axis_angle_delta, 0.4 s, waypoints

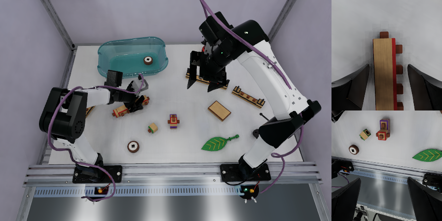R 240 -98 297, 22 29 -93, -1 -95 -30, 73. L 340 151 25, 33 -64 -69, -89 -45 -1, 62. Camera -165 17 872, 48 0 -88, -1 -100 -1

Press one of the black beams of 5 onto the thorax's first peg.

right rotation: -0.65 0.76 -0.05 0.1; gripper: 7.4
left position: -0.3 0.6 -0.6; rotation: 0.50 0.49 0.71 2.1; gripper: 6.3
